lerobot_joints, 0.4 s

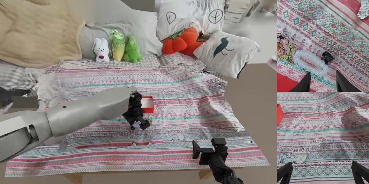R joints 32 -3 -3 127 -4 -26 1, 442 -246 108, 94 1 -35, 0 -100 -1, 89. L joints 64 37 -86 -91 -21 4 79, 573 83 74, 1 0 -100, -62 78 0, 37. Torso joints -625. Base. Camera 155 61 720, 71 0 -70, 0 -100 1
{"right_j1.pos": 31.6, "right_j2.pos": -3.1, "right_j3.pos": -3.1, "right_j4.pos": 126.7, "right_j5.pos": -4.4, "right_j6.pos": -25.8, "right_j7.pos": 0.9, "right_grip.pos": 99, "left_j1.pos": 63.9, "left_j2.pos": 36.6, "left_j3.pos": -85.7, "left_j4.pos": -90.6, "left_j5.pos": -21.5, "left_j6.pos": 3.8, "left_j7.pos": 78.6, "left_grip.pos": 41, "t1.pos": -625.0, "forward.pos": 0.0, "left.pos": 0.0, "turn_left.pos": 0.0}

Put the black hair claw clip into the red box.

{"right_j1.pos": 31.6, "right_j2.pos": -3.1, "right_j3.pos": -3.1, "right_j4.pos": 126.7, "right_j5.pos": -4.4, "right_j6.pos": -25.8, "right_j7.pos": 0.9, "right_grip.pos": 99, "left_j1.pos": 64.0, "left_j2.pos": 36.8, "left_j3.pos": -87.4, "left_j4.pos": -91.1, "left_j5.pos": -21.2, "left_j6.pos": 5.0, "left_j7.pos": 77.8, "left_grip.pos": 42, "t1.pos": -625.0, "forward.pos": -0.2, "left.pos": 0.0, "turn_left.pos": 0.0}
